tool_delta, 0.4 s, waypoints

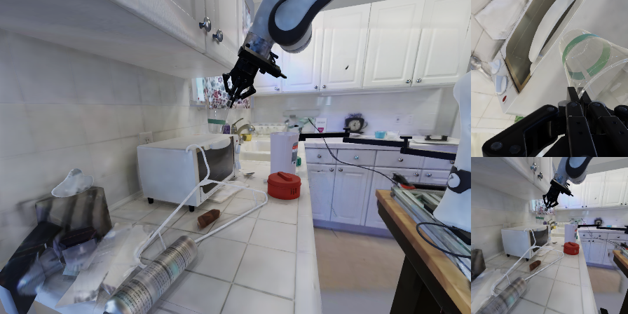R -19 -25 705, -46 86 22, -88 -40 -26, 7. Camera 309, 0 24 97, 100 2 0

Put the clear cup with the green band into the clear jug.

R446367441519497506499
